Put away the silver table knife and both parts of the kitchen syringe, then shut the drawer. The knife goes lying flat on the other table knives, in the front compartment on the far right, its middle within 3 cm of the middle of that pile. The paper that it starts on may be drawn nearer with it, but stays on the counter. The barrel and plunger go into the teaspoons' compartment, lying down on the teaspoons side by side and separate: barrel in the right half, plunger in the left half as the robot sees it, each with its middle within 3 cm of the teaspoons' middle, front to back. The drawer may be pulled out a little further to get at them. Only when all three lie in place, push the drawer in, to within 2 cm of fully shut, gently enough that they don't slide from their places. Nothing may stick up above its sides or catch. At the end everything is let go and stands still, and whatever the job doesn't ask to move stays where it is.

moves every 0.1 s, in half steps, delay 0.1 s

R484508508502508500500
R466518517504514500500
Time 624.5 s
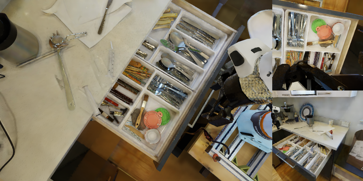C581 R554627262483598488461482410088e676564225

R437532531506528498494
R415544544508536496494
R393558558510546494492
R378562569512552494500
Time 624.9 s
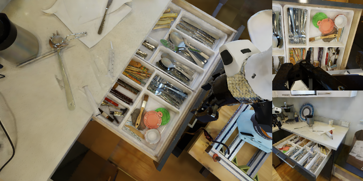C581 R546631265481598492450483415081e671562226

R366562575512556492492
R360562575512556492495
R356560575512556494492
R352560575510556494500
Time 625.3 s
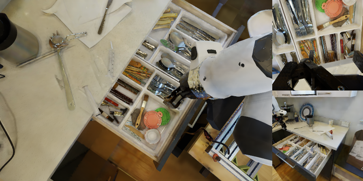C581 R530641274482598505429490430072e653557231

R350560573510558496493
R348562573508558498500
R346562573508558498492
R346564573508558498495
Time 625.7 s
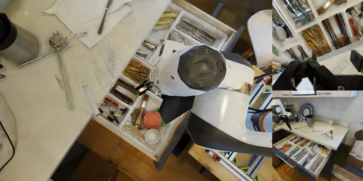C581 R512650283487598516412496452063e633557242

R346564573508558498492
R348566573508560498500
R362560565506556496493
R371556559506552494500
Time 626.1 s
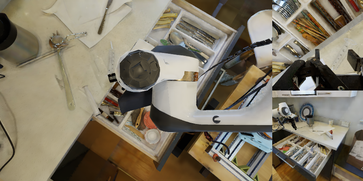C581 R493659293492597525403497478054e613564257

R393544550506544494500
R411534542506536494500
R439520529506524496500
R462506519504516496500
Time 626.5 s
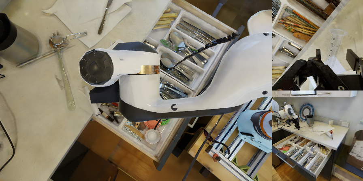C581 R479667299498596528400499497051e597575265

R480496514504510496500
R490492510504508496500
R496490508504506496500
R498494508504504496500
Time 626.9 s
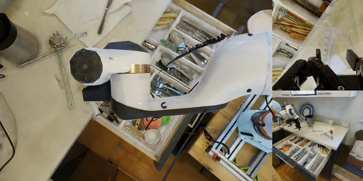C581 R476668300499596528400498501051e593578266

R498496508504504496500
R500496508502504496500
R500496506502504496500
R500496506502504496500
R500496506502504496500
R500496506502504496500
R500496506502504496500
R498498504
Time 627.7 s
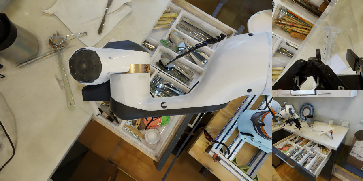C581 R476667301499596528400499501051e593578266

R496500502
R496502502
hold
hold
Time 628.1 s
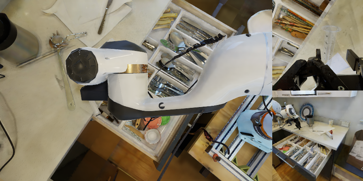C581 R475667301501596529400500503051e592579266

hold
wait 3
R500522500
R498544500500502500500
R498568502
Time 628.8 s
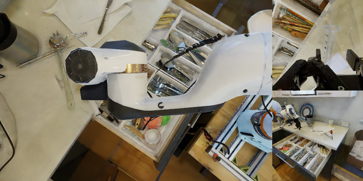C581 R475668302501596529400500503051e591580266

R496584502500504502500
R492580504
R492570504
R494554504
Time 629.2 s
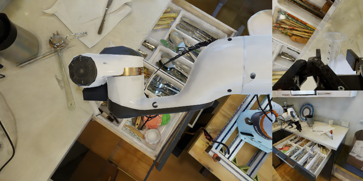C581 R476679302504596529400502506051e588583267

R496540502
R496524500
R496512498
R496506498
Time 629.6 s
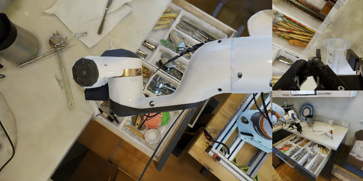C581 R475685303504596529400503506051e586586268

R498504496
R498504498
hold
hold
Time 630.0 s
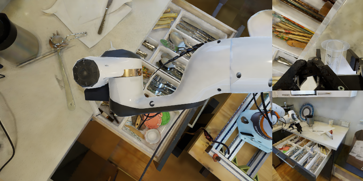C581 R475685303503596529400501506051e586586268

hold
hold
R504498498
R506496498
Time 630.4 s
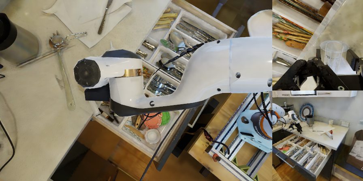C581 R474686303502596529400500505051e586586268

R506494500
R506492500
R506492500
R506492500
R506492500502500500460
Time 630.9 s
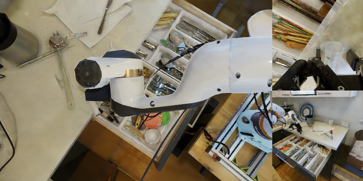C581 R474686303501596529400500505051e586586268

R506494500500500500460
R504496500500500500460
R504498500500500500462
R502498500500500500472
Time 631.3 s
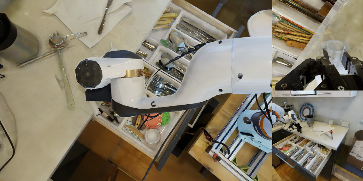C581 R475685303501596529400500505028e587585268

R502498500500500500472
R502498500500500500472
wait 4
R506478496
R510456492
R542440483500496500490
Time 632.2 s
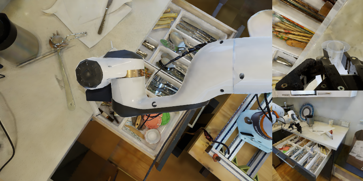C581 R475684303501596530400500505027e588584267

R573430472498492498490
R614448481496478496490
R642468493492462494490
R662488510490452494490
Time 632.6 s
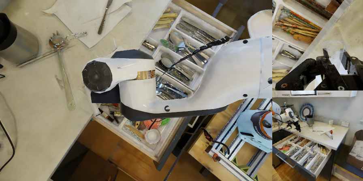C581 R480676301500595532400499502027e594577265

R672500518490446494490
R672502518492444496490
R668500514492444496490
R666498512494442496490
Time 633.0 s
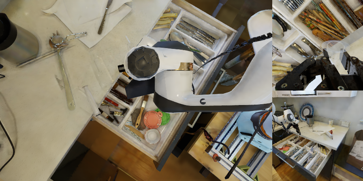C581 R504676306494596528403501475027e613564260

R662496512494442496490
R658496516496442498490
R654496519496442498490
R643518527496444500490
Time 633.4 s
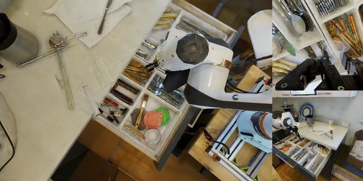C581 R528677310490597523414502450027e628558251

R633538533498444500490
R605572540498452500490
R579600544498458500490
R549618545498466500490
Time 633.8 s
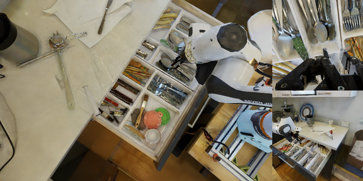C581 R548683315485597519428502430027e636556247

R527630549496472500490
R511618548496478498490
R501606546496482498490
R491570536498486498490
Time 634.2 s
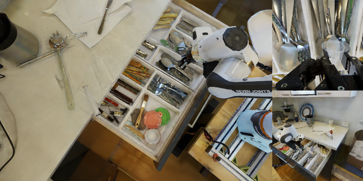C581 R557699320483597516437502422027e630558256

R481540530498490500490
R477518523498494500490
R476506521
R478504519
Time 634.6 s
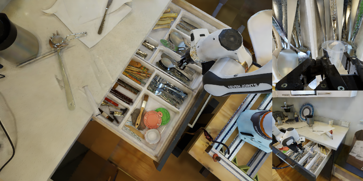C581 R558706322484597515440502420027e625560261

R480506518
R482506518
R482506516
R484508514
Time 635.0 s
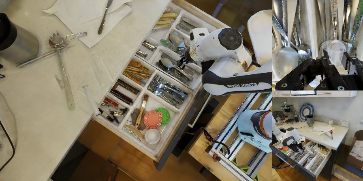C581 R557705322483597515440502420027e625560262

R488508512
R488508510
R488506510
R488506510
R490506510
R490506510
R490506508
R490506508
R490506508
R490506508
R490506508
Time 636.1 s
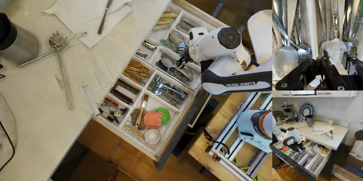C581 R556705323483597515440502420027e624560262

R490506508
R492506506
R496504502
hold
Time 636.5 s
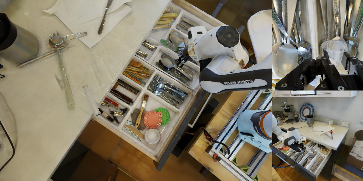C581 R555706324483597515441502419027e623561263

hold
hold
hold
R480502512502500502490
R461504527504500504490
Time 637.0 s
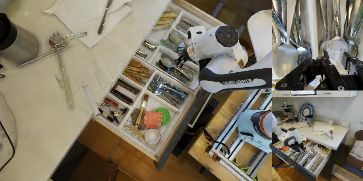C581 R555706324483597515441502419027e622561264

R427508550506502508490
R400516568508504512490
R382522579512504514490
R372526583512506516490
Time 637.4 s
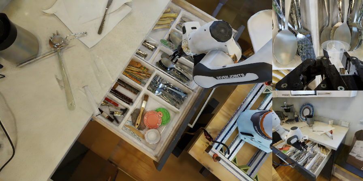C581 R546706331479596517441501419027e619564268

R382528575512506516490
R394526568512506516490
R409524560512506514490
R417522554512506514490
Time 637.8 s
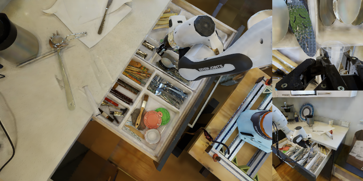C581 R531708341473594521440500420027e610571276

R435534543510506510490
R451548533508506508490
R467554523506504504490
R478554517
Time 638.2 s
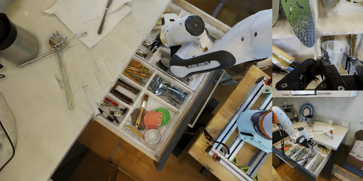C581 R524713346470593523438500421027e604577280

R484546516504504500490
R488536514
R492522516
R494512514
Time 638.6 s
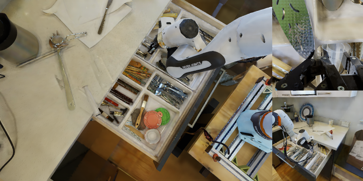C581 R522720347471593523438500421027e600581283

R496502514
R496500512
R498500512
R498500512
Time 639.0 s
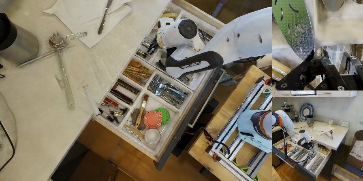C581 R522721347471593523438500421027e599582284

R498500512
R498500512
R498500512
R498500512
R500500512
R502498510
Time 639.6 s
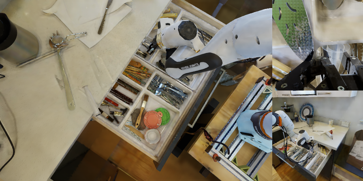C581 R521721348471592524437500422027e598583283

R502498508
R502498508
R502498508
R502498508
R502498508
R502498508
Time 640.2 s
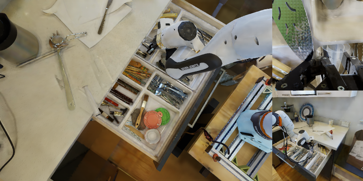C581 R521722348470592525437501422027e598583283

R502498508
R502498508
R502498508
R502498508500500500514
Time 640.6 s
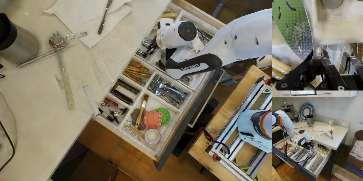C581 R521722348470592525437501422027e598583283

R502498508500500500508
R502498508500500500508
R508498512
R508498512
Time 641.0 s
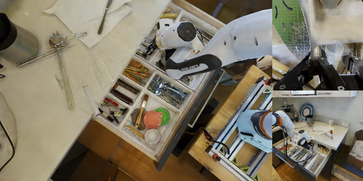C581 R520722347470592525438501422035e598583283

R508498512
R508498512
R508498512
R508498512
R508498512
R512478508
R516458504
R522432497
R528406491498500498500
R537372475496496496500
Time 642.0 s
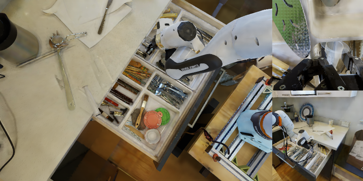C581 R520720348470592525438501422035e598583283

R500500500500500500500
R500500500
R502528494
R502540496
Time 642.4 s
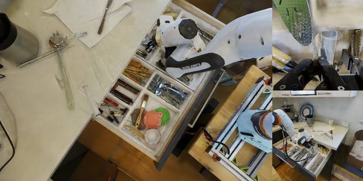C581 R519717349468591527437501422035e599581282

R502540496e486522514
R502540496
R506536494e488518512
R506536494
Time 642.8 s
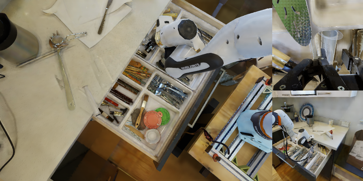C581 R518717349468591527438501422035e599582282

R508532494
R510528496
R510524496
R512522496
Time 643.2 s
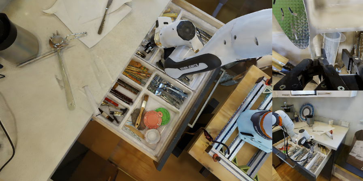C581 R518719349468591526438501422035e598583283

R512520496
R512520496
R512520496
R522510489500500500500
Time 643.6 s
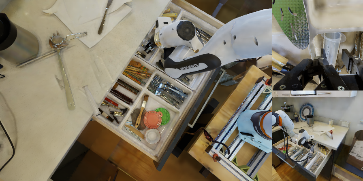C581 R518719349468591526438501422035e598583283

R532498483502500502500
R543476475
R551454465500500502500
R559422453496498496500
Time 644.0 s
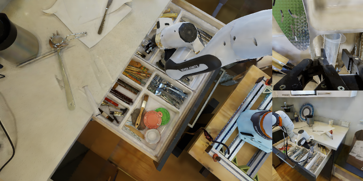C581 R518719349466590528438501422035e598582282

R561394443492496492500
R560364427486492486500
R554348407481486478500
R537342383479482476500
